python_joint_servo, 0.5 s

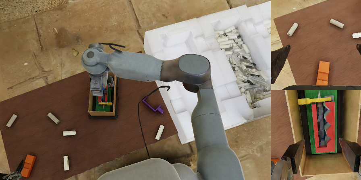R joints 14 78 -62 71 -12 10 -80, 506 27 289, 0 2 -100, 34 94 2, 58. L joints 109 -64 -86 -113 -19 25 61, 296 461 362, 75 -29 -60, -37 -93 -1, 101. Camera 98 -5 1447, 29 -9 -95, -29 -96 0
right.servo_j([0.252, 1.358, -1.088, 1.245, -0.205, 0.175, -1.394])
right.gripper.move(0.058)
left.servo_j([1.905, -1.113, -1.501, -1.971, -0.333, 0.437, 1.066])
left.gripper.move(0.101)

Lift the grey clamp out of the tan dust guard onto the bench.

right.servo_j([0.316, 1.405, -1.187, 1.201, -0.139, 0.199, -1.351])
right.gripper.move(0.057)
